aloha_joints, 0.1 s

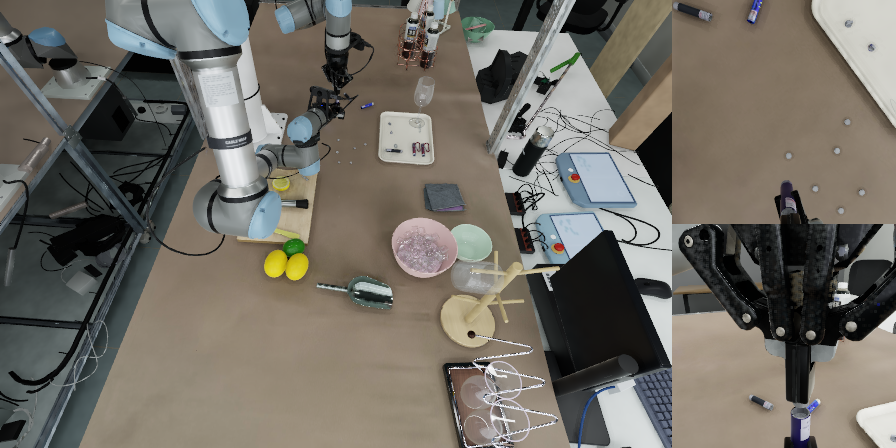R joints 17 -68 89 2 87 13, 350 -15 174, 34 88 -34, 93 -36 0, 12. L joints -26 -146 -104 -63 -108 -122, 352 -9 231, 0 0 -100, 78 -62 0, 3. Camera 417 -1132 1011, -3 57 -82, 100 6 0
[-0.458, -2.546, -1.820, -1.094, -1.891, -2.133, 0.04, 0.294, -1.193, 1.554, 0.036, 1.510, 0.229, 0.14]

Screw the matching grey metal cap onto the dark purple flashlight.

[-0.457, -2.542, -1.817, -1.100, -1.891, -2.134, 0.00, 0.294, -1.193, 1.554, 0.036, 1.510, 0.229, 0.00]
